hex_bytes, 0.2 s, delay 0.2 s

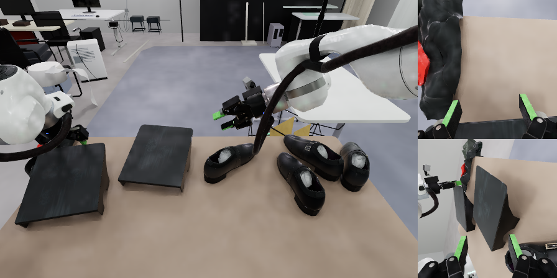R 39 411 609, -88 47 0, 45 84 31, 64. L -490 502 590, -8 93 37, 98 0 20, 85. Camera 597, 0 62 78, 100 -1 0

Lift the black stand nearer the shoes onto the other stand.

81C82B87380E7BF7E44339068B571E6CE7D683142A
